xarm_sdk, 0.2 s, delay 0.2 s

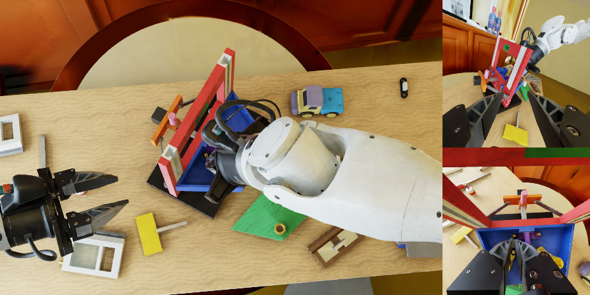R 363 -9 157, 32 39 -87, 77 -64 -1, 5. L 314 151 213, 20 -95 -22, -90 -27 35, 43. Camera 110 14 1064, 29 -4 -96, -12 -99 0
right.set_servo_cartesian([363.4, -9.3, 157.4, -179.4, -30.0, 49.7])
right.set_gripper_position(57)
left.set_servo_cartesian([314.2, 150.5, 213.1, 122.6, -65.5, -18.2])
left.set_gripper_position(463)

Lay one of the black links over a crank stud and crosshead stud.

right.set_servo_cartesian([363.1, -9.4, 157.6, -179.5, -30.0, 49.8])
right.set_gripper_position(190)
left.set_servo_cartesian([314.3, 150.4, 213.4, 122.5, -65.6, -18.1])
